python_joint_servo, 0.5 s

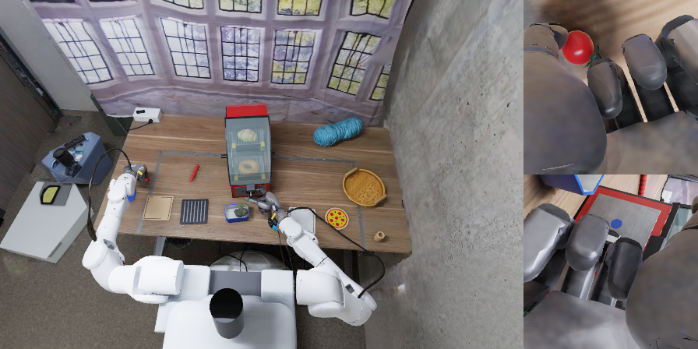R joints -65 -41 -29 -120 32 -16 -11, 460 8 116, 14 98 -17, -78 21 59, 71, tips -53 -125 238, -52 -212 238, -15 -137 142, 7 -135 145, 23 -142 130. L joints 45 59 18 -75 33 4 -22, 575 528 17, 0 0 -100, 89 46 0, 25, tips -35 148 229, -37 187 232, -12 139 145, 10 140 147, 28 145 133. Camera -161 -49 1350, 52 0 -86, 4 -100 2
right.servo_j([-1.142, -0.721, -0.513, -2.097, 0.551, -0.288, -0.195])
right.gripper.move(0.071)
right.move_thumb(-0.053, -0.125, 0.238)
right.move_index(-0.052, -0.212, 0.238)
right.move_middle(-0.015, -0.137, 0.142)
right.move_ring(0.007, -0.135, 0.145)
right.move_little(0.023, -0.142, 0.130)
left.servo_j([0.786, 1.024, 0.320, -1.306, 0.568, 0.070, -0.387])
left.gripper.move(0.025)
left.move_thumb(-0.035, 0.148, 0.229)
left.move_index(-0.037, 0.187, 0.232)
left.move_middle(-0.012, 0.139, 0.145)
left.move_ring(0.010, 0.140, 0.147)
left.move_little(0.028, 0.145, 0.133)

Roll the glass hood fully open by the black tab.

right.servo_j([-1.181, -0.760, -0.444, -2.256, 0.605, -0.352, -0.242])
right.gripper.move(0.070)
left.gripper.move(0.000)
left.move_index(-0.037, 0.186, 0.232)
